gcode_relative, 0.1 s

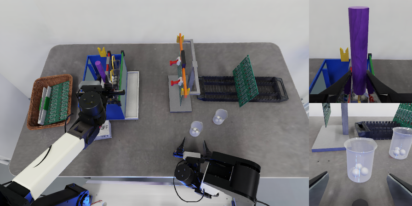R 253 -141 48, 97 -14 -19, -14 -99 0, 78. L 411 224 278, 98 7 -17, 7 -100 0, 18. Camera -7 5 870, 47 4 -88, 4 -100 -2

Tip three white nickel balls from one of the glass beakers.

T1 G91 G1 X0.0 Y0.0 Z0.0 A0.0 B0.0 C0.0 S77.9
T2 G91 G1 X0.3 Y-0.1 Z17.6 A0.0 B0.0 C0.0 S0.3
